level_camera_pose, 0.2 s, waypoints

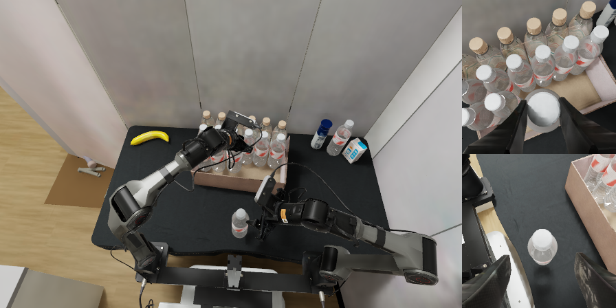R 71 773 267, -57 77 28, 45 1 89, 61. L 11 737 518, 28 78 57, 88 3 -47, 32. Camera 1057, 0 85 53, 100 0 0
R518693317443577528545501589061 L503684379528578557588503453032

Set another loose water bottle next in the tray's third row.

R518695316444579527544501590062 L507690385526573564592501461000
